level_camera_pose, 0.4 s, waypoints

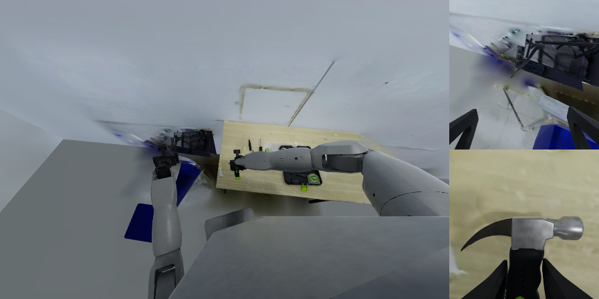R 86 843 314, -1 97 26, 100 0 5, 35. L -361 724 337, -31 63 71, 95 16 27, 89. Base. Head -15 62. Camera 911, 0 88 47, 100 0 0
R521711328499597526600500505035 L410681334469563571595516527089 B500500500 E500500

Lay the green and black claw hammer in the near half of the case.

R538703328492596525596500528000
